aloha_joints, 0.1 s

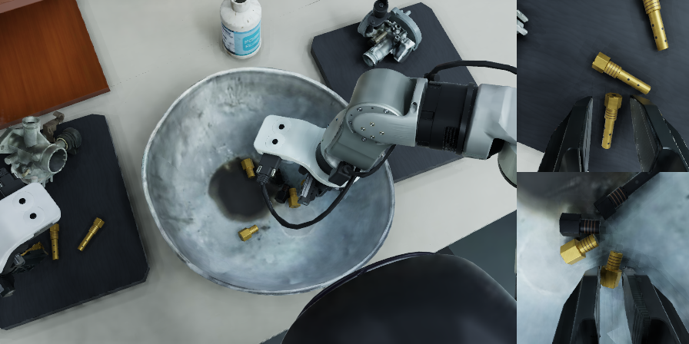R joints -89 -51 84 5 102 64 -11, 285 -98 20, 13 15 -98, 72 -69 -1, 15. L joints -79 69 -89 30 -38 6 -56, 336 243 34, 21 -28 -94, -95 -28 -13, 25. Camera 83 60 690, 34 -14 -93, -38 -93 0
[-1.382, 1.209, -1.550, 0.532, -0.661, 0.111, -0.969, 0.31, -1.557, -0.897, 1.468, 0.092, 1.788, 1.121, -0.192, 0.19]

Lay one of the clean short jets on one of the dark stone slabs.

[-1.382, 1.208, -1.550, 0.535, -0.663, 0.108, -0.969, 0.32, -1.559, -0.906, 1.464, 0.080, 1.802, 1.126, -0.208, 0.00]
